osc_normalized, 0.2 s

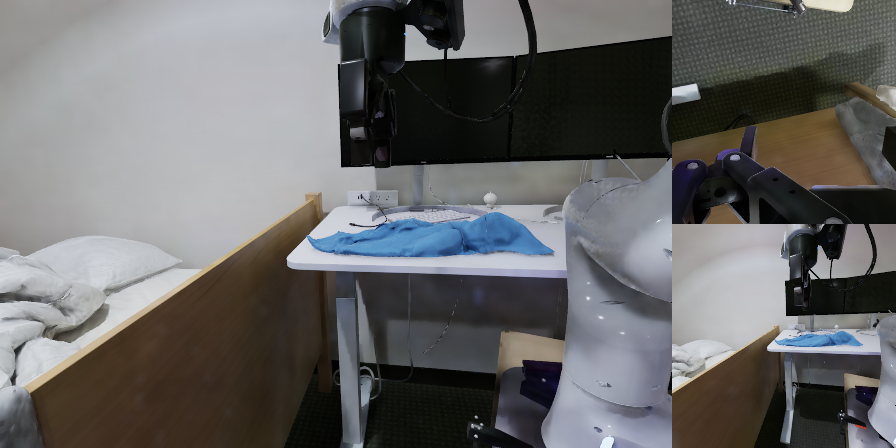R -135 283 265, -12 -5 -99, -98 -13 13, 88. Camera -525 116 300, 84 48 -24, 49 -87 -5

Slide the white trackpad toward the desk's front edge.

[0.413, 0.160, 0.169, 0.081, -0.055, -0.282, -1.00]
